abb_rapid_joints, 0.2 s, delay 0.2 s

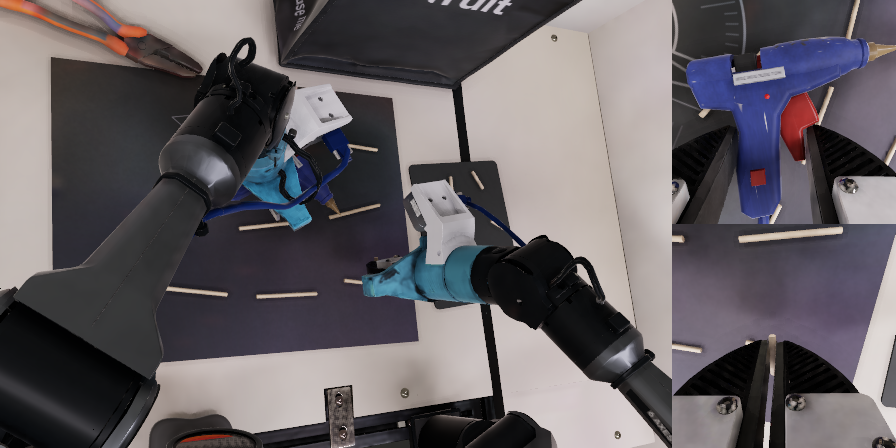R joints 21 77 -41 0 48 13, 226 -195 57, 16 7 -98, 16 -99 -4, 3. L joints -37 120 -94 -21 59 36, 335 -44 58, -1 -38 -93, -89 -42 18, 45. Camera 153 195 720, 17 -44 -88, -9 -90 43
T_ROB_R: MoveAbsJ [20.9,76.9,-40.9,0.0,48.4,13.5], vmax, fine, tool0;
T_ROB_R: g_MoveTo 3.2;
T_ROB_L: MoveAbsJ [-37.3,119.9,-94.2,-21.4,58.7,35.9], vmax, fine, tool0;
T_ROB_L: g_MoveTo 45.2;

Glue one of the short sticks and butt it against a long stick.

T_ROB_R: MoveAbsJ [16.2,77.5,-38.0,0.4,54.6,23.6], vmax, fine, tool0;
T_ROB_R: g_MoveTo 0.0;
T_ROB_L: g_MoveTo 0.0;
